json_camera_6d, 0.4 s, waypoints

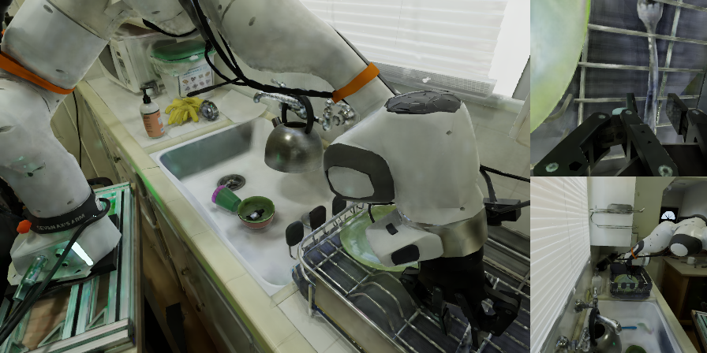R 280 221 422, 35 88 34, 65 4 -76, 35. Camera 682, -5 -81 -58
{"arm": {"position": [0.280, 0.221, 0.422], "rotation": [0.679, -0.483, 0.554, 0.647, 0.036, -0.762], "gripper": 0.035}}

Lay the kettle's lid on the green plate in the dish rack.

{"arm": {"position": [0.210, 0.101, 0.416], "rotation": [0.299, -0.545, 0.783, 0.886, -0.145, -0.439], "gripper": 0.034}}
